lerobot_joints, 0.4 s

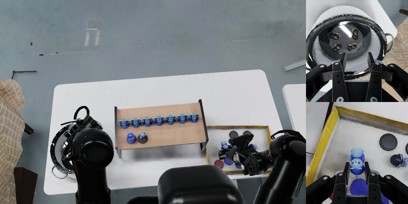R joints 95 -28 -71 102 -41 -25 -5, 360 -266 57, 47 14 -87, 28 -96 0, 31. L joints -130 7 100 -98 138 25 -18, 304 384 200, -1 29 -96, -76 63 19, 44. Camera 10 48 1278, 44 3 -90, 1 -100 -2
{"right_j1.pos": 95.1, "right_j2.pos": -27.7, "right_j3.pos": -70.7, "right_j4.pos": 102.2, "right_j5.pos": -40.8, "right_j6.pos": -25.4, "right_j7.pos": -4.9, "right_grip.pos": 35, "left_j1.pos": -129.6, "left_j2.pos": 6.6, "left_j3.pos": 99.9, "left_j4.pos": -98.3, "left_j5.pos": 138.1, "left_j6.pos": 25.5, "left_j7.pos": -17.6, "left_grip.pos": 51}

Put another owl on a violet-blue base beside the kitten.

{"right_j1.pos": 89.0, "right_j2.pos": -39.7, "right_j3.pos": -72.9, "right_j4.pos": 100.4, "right_j5.pos": -46.4, "right_j6.pos": -31.6, "right_j7.pos": 11.4, "right_grip.pos": 14, "left_j1.pos": -129.6, "left_j2.pos": 6.6, "left_j3.pos": 99.9, "left_j4.pos": -98.3, "left_j5.pos": 138.1, "left_j6.pos": 25.5, "left_j7.pos": -17.6, "left_grip.pos": 51}
